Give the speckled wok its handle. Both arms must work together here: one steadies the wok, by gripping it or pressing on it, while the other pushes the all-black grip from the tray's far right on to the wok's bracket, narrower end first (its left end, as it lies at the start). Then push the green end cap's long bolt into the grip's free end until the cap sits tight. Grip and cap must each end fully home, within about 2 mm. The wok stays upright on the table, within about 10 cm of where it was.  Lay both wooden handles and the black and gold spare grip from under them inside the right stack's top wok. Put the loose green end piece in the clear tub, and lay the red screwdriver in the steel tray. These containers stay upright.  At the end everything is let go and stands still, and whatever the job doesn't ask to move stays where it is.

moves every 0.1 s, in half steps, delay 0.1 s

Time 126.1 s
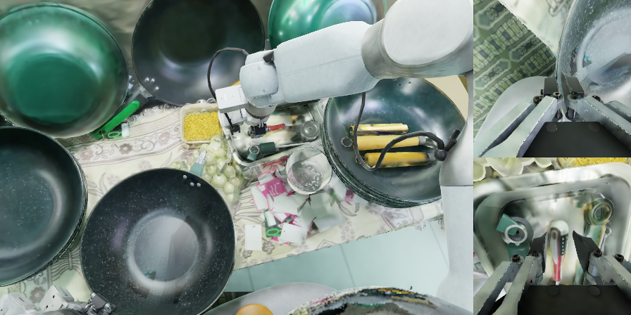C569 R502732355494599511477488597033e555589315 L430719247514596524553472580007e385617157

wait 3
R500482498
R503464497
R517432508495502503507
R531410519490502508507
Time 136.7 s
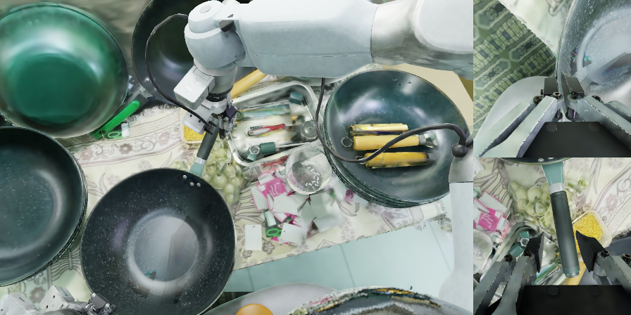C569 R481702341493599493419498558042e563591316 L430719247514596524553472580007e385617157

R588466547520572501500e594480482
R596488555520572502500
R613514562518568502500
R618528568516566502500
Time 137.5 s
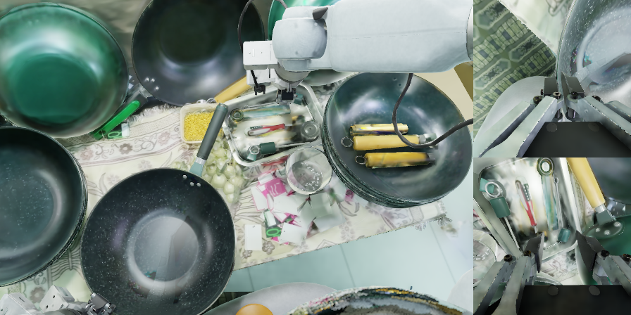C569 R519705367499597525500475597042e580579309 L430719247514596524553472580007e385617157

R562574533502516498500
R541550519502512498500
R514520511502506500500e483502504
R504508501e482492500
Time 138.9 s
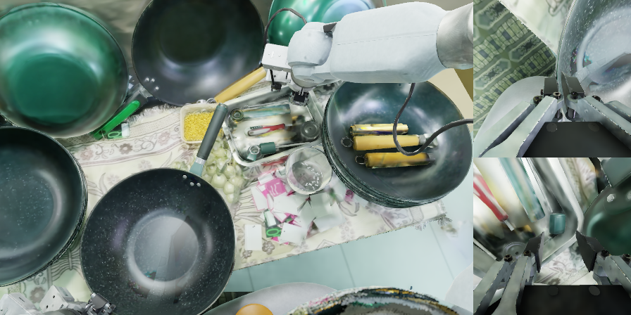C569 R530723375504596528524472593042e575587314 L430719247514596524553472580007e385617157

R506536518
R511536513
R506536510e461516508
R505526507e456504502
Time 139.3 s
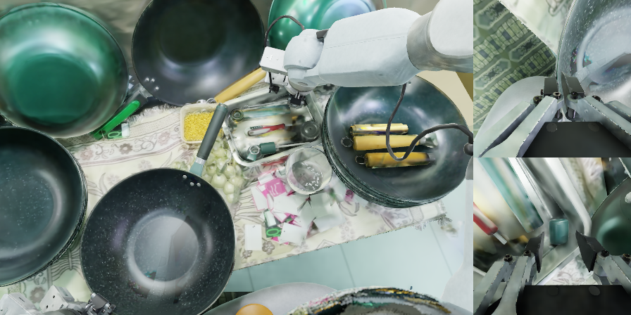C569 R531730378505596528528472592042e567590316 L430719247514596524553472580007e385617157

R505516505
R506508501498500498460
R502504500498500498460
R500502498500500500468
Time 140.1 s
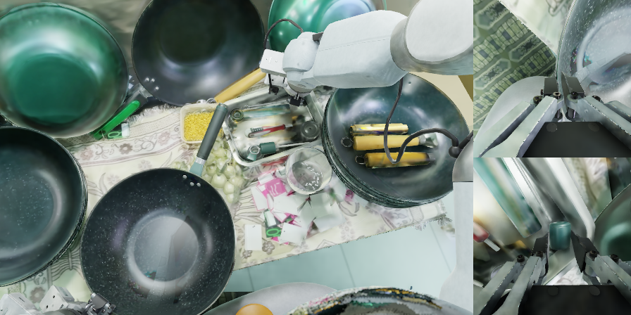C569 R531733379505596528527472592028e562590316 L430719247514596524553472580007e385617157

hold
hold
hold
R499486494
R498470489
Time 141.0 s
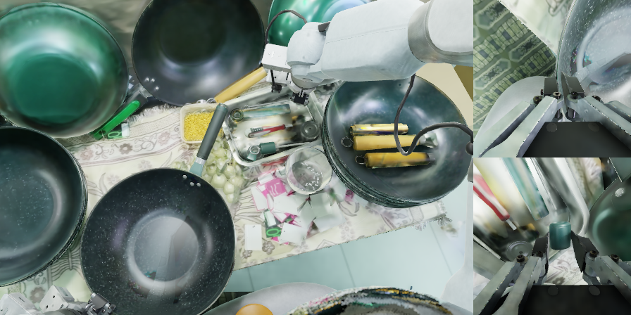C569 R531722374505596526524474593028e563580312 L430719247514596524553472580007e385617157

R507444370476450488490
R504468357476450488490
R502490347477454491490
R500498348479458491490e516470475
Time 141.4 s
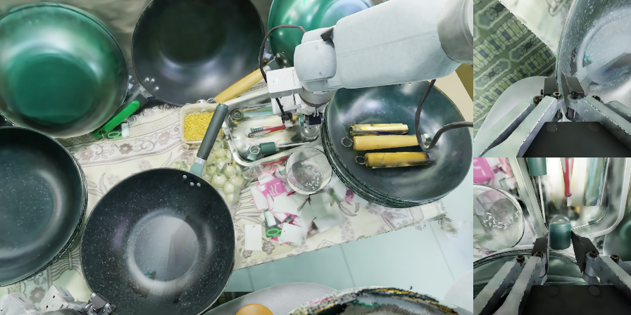C569 R533710347507599511483490598028e562563302 L430719247514596524553472580007e385617157

R504532372481466492490e516504504
R500560400484474496490
R506582446492486498490
R507588479
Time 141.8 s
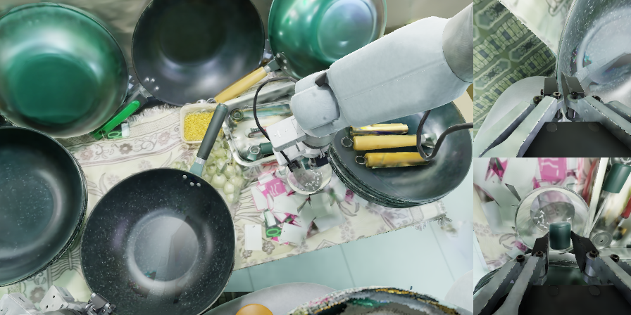C569 R534718325510599503462501593028e563564302 L430719247514596524553472580007e385617157

R505568497e504558538
R504544501e511542525
R495518503500500502514
R495504503500500502511
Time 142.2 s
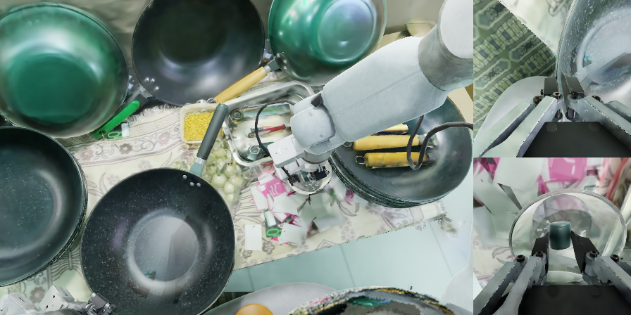C569 R535730324510599502461502592028e562574309 L430719247514596524553472580007e385617157

R495498503500500500509
R496498501
R496500501
hold
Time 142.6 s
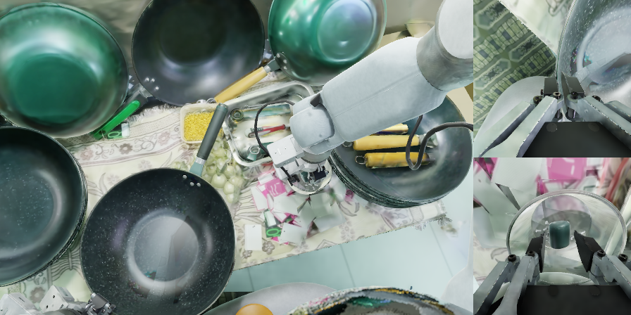C569 R535730324510599502461502592037e562574309 L430719247514596524553472580007e385617157

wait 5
R498480500
R496462499
R478426517493506503500
R463402528483510502500
R430418572481514504500
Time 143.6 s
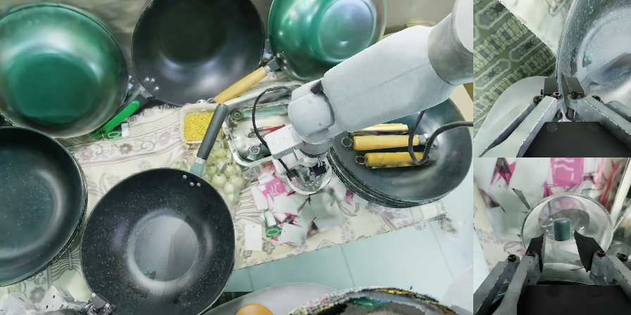C569 R533720323511599495464509593037e562570307 L430719247514596524553472580007e385617157

R411448593474518504500e473542527
R407492602478518505500e464586551
R411522603485516505500
R439534570489510502500
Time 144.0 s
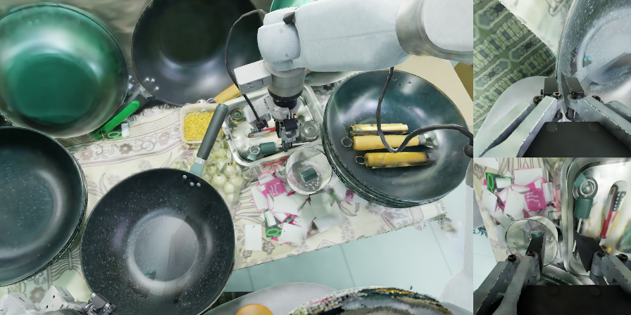C569 R517712339507597476474525593037e558576310 L430719247514596524553472580007e385617157

R462530549e480566524
R486516524e503534513
R494506507
hold
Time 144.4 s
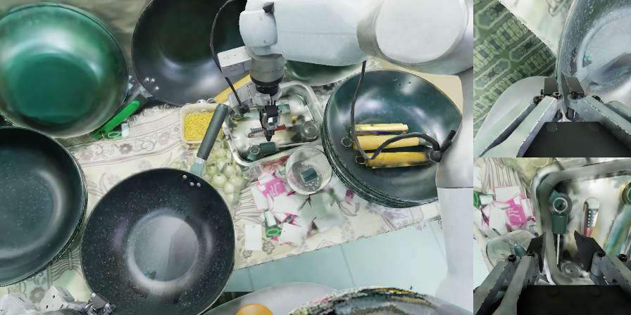C569 R510717346505596472476528593037e552588315 L430719247514596524553472580007e385617157

hold
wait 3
R503512497498502500500
R505524495498506502500
R508538492498506502500
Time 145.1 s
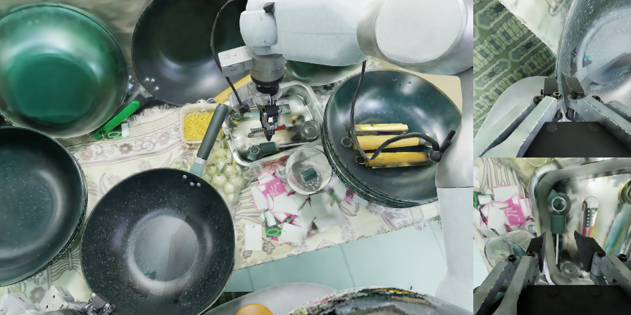C569 R510719346505596472477528593037e552589315 L430719247514596524553472580007e385617157

R508546492500506500500
R503544488e518532510
R503536488e518530510
R497532487
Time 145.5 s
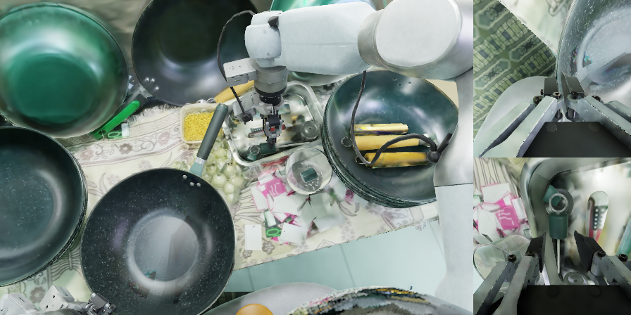C569 R512727345504596472481529594037e554595317 L430719247514596524553472580007e385617157

R498532489
R500524492
R499514494
R496506499500500502463
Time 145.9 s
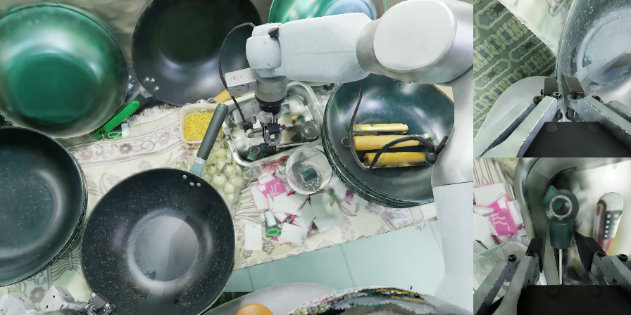C569 R512732343504596471481529594037e555599318 L430719247514596524553472580007e385617157

R498502500500500502463
R498500500500500500472
R498500500500500500472
R498500500500500500472
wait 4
R499488504
R498474508
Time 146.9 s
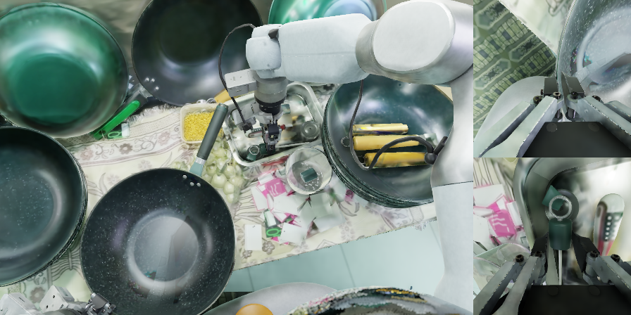C569 R512733343504596471481529594029e555598318 L430719247514596524553472580007e385617157

R497444522503506503490
R498420534507514506490
R504398554515536514490
R503388566520554521490
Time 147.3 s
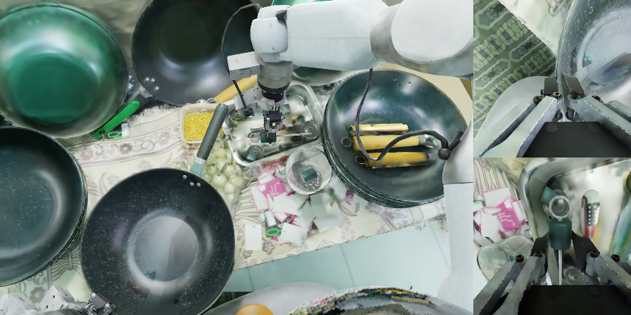C569 R512721348498597474489525596029e561592316 L430719247514596524553472580007e385617157

R505404561518562519490
R497424549515564514490
R494444536512566511490e539454472
R492452533510568509490e499436469
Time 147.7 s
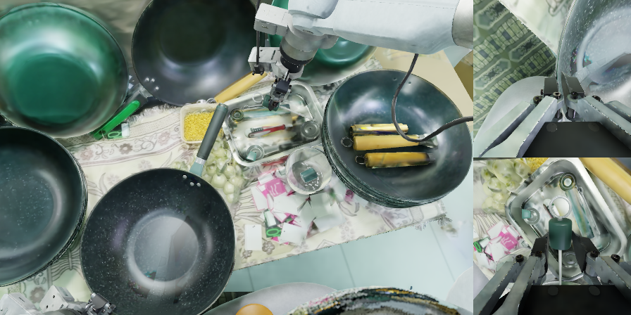C569 R512703360479597493532514594029e579582311 L430719247514596524553472580007e385617157

R500462535509566504490
R498466534509566504490
R489472530507566506490e480460481
R479474528506566508490e463460483
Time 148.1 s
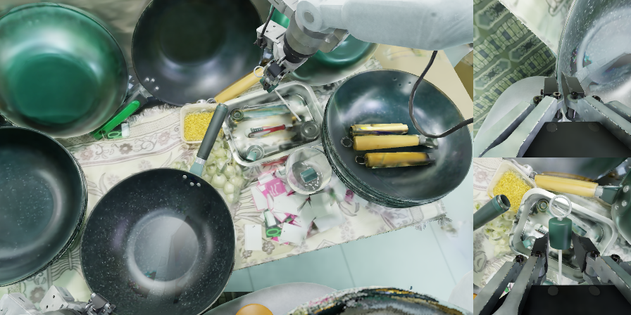C569 R510696368474596511574512566029e580574307 L430719247514596524553472580007e385617157

R479484530501566506490
R473492527494566509490
R459498528491566512490
R452494530489580522490e609822551
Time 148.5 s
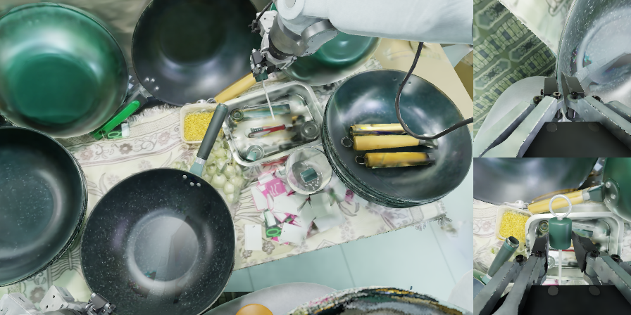C569 R504694372478595522594514531029e582581309 L430719247514596524553472580007e385617157

R460486540486596524490e548768531
R476490544483606523490e504712519
R489498530481586518490e486642509
R484506509487546513490e481572504
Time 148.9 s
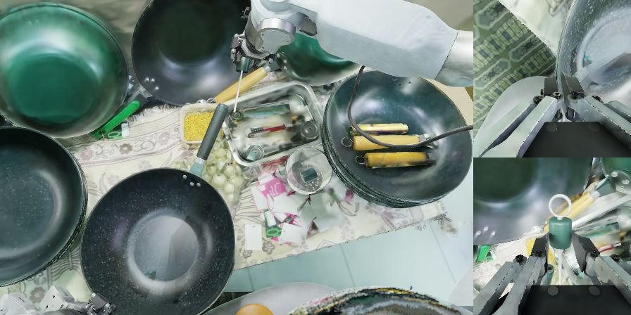C569 R496694378481594528595525481029e589617316 L430719247514596524553472580007e385617157

R487500505497516505490
R497498505
R501498504
hold
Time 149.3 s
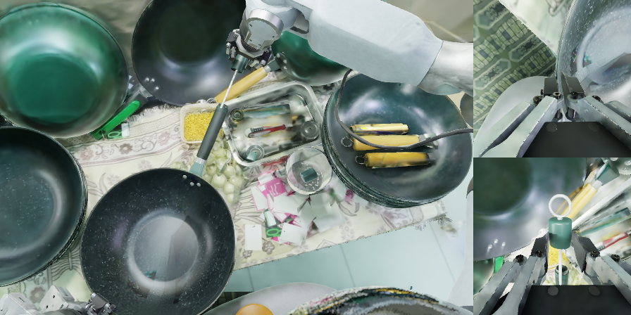C569 R494694379480594527590528468029e587625316 L430719247514596524553472580007e385617157

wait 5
R506500510
R510500521
R512516527
R509530531e494530499
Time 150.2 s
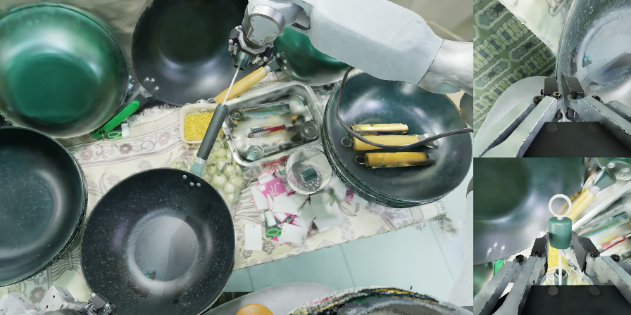C569 R496694382481594527590528468029e587625316 L430719247514596524553472580007e385617157

R503536507e497534497
R492532482
R482520463
R477516456
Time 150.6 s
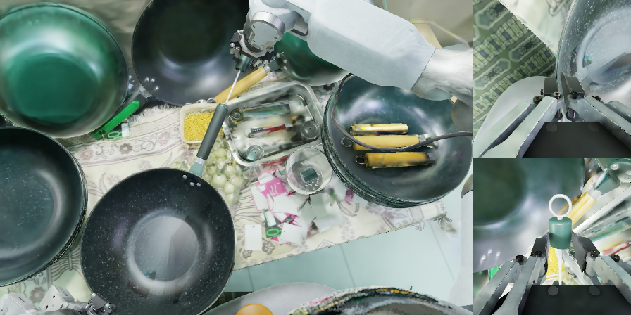C569 R496700383481594527590528467029e586630316 L430719247514596524553472580007e385617157

R476518443
R474520435
R482514453
R483514457
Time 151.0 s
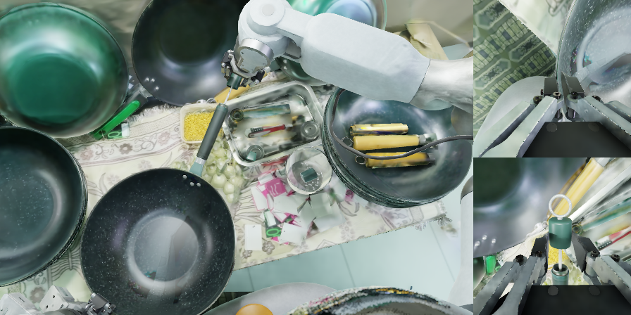C569 R491703372480594527590528467029e587632315 L430719247514596524553472580007e385617157

R483514455
R482514455
R484510463
R487510468
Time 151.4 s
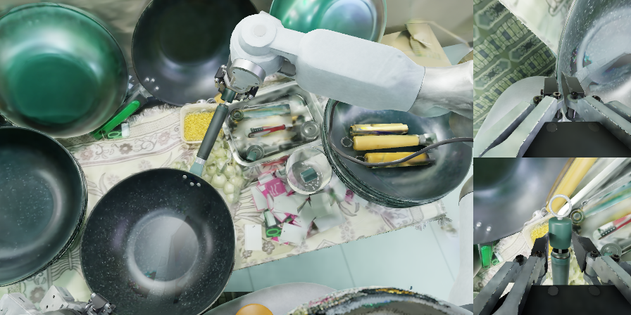C569 R488705365480594527590528467029e587633315 L430719247514596524553472580007e385617157

R493510478e500490502
R494508480e500488502
R493510476
R491510475
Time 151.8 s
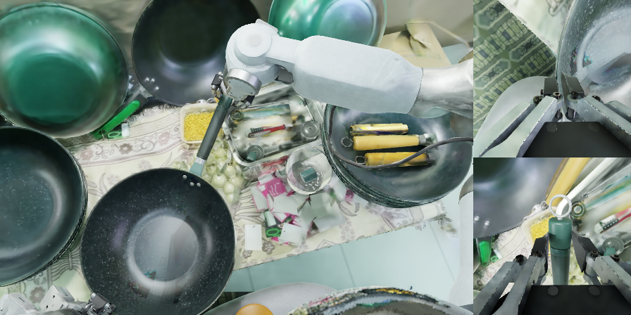C569 R487706362481594528590528467029e586632315 L430719247514596524553472580007e385617157

R492508480
R491510477
R490510473
R493510478
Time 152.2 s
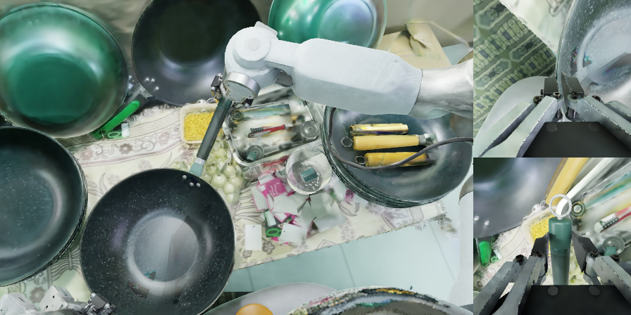C569 R487706362481594529590529466029e586632315 L430719247514596524553472580007e385617157

R494508482
R495508487
R496508489
R496506489
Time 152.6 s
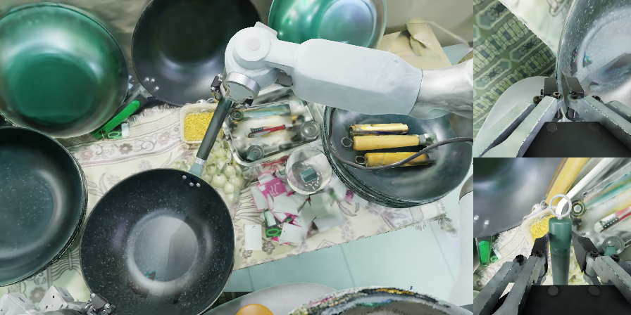C569 R487706362481594529590528467029e586632315 L430719247514596524553473580007e385617157

R496506489
R496506489
R496506489
R496506489
R496504489
R496504489
R496504489
R496504489
R496506489
R496506489
R496504489
R496504489
R496504489498500502518 L502500500500498500522
R496504489498500502518 L502500500500498500522
R497504493500500500516 L504500501500500500519
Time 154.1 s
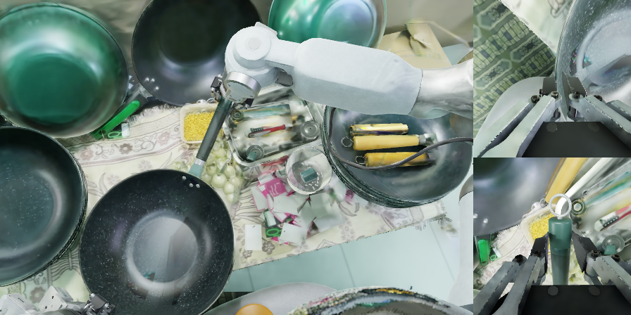C569 R486707360480594527590528467034e586632315 L429720247513596524553473581015e385617157

R502498509502502500507 L504500501500500500507
R503498507
R503498507
R501498504
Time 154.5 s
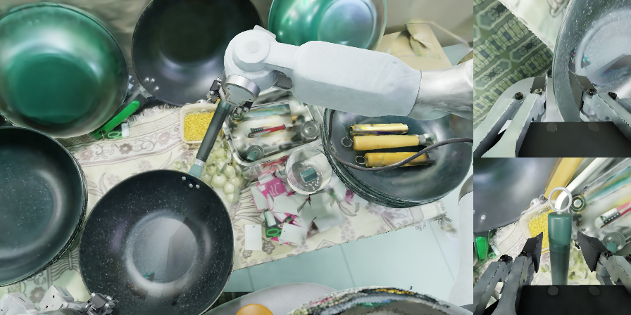C569 R486707360480594527590528467046e586632315 L430720247513596524553473581027e385617157

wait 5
R505482497 L492468500
R508466492 L483436502
R510432482 L475422513
R514410474 L477426511
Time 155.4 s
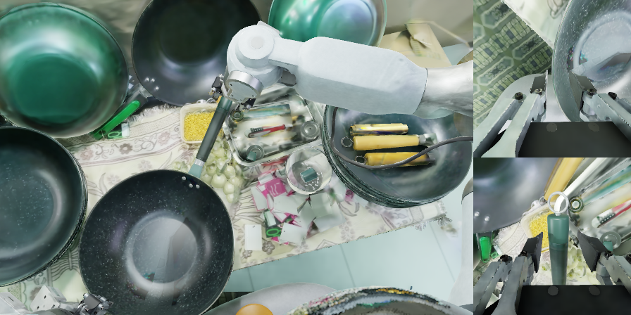C569 R488703359481594527590528466046e588630315 L428712247514596523552474581027e387617154

R509422479 L486456509
R505448485 L492484506
R505480489
R501492496
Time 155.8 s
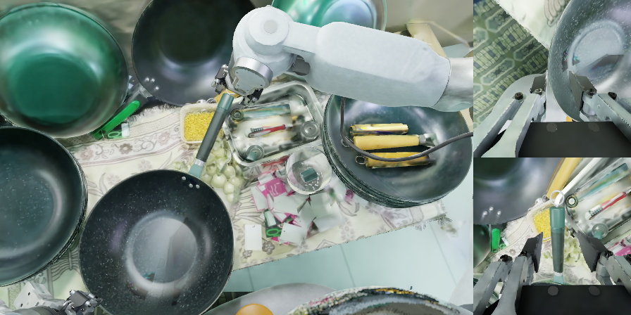C569 R489690356480594527590529466046e591625315 L426705248513596524553473581027e389619151

hold
L498498502
hold
hold
hold
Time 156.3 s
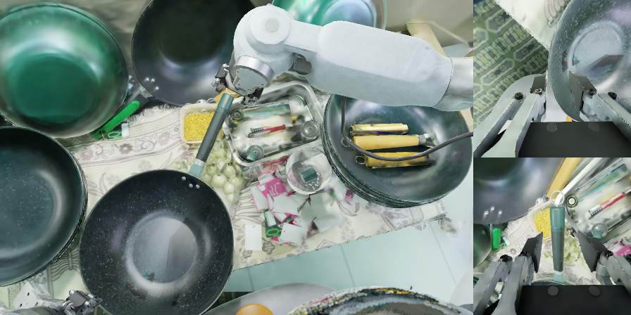C569 R489689355480594527590529467046e591625315 L426705248513596524552473581027e389619150

hold
hold
hold
hold
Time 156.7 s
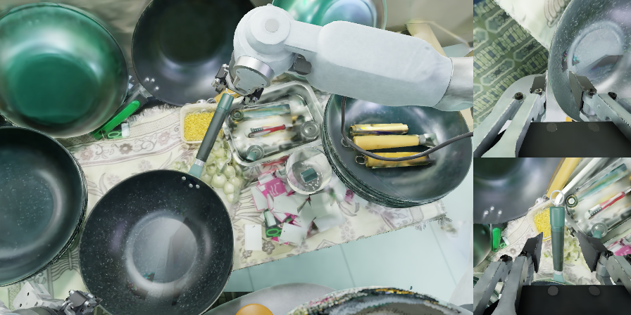C569 R490689355480594527590529467046e591625315 L426705248513596524552473581027e389619150

hold
hold
hold
hold
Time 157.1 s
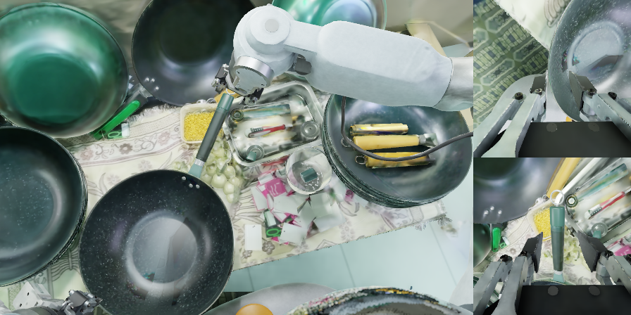C569 R490689355480594527590529467046e591625315 L426704248513596524552473581027e389619150

hold
hold
hold
hold
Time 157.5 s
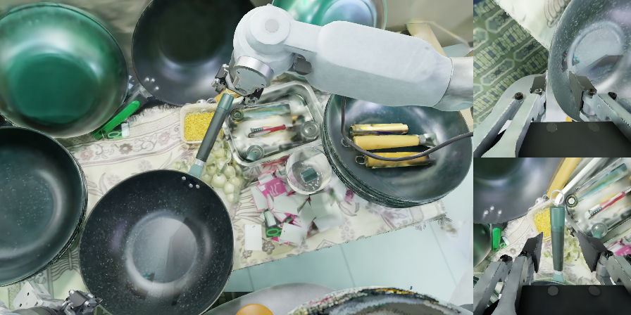C569 R489689355480594527590529467046e591625315 L426704248513596524552473581027e389619150

done
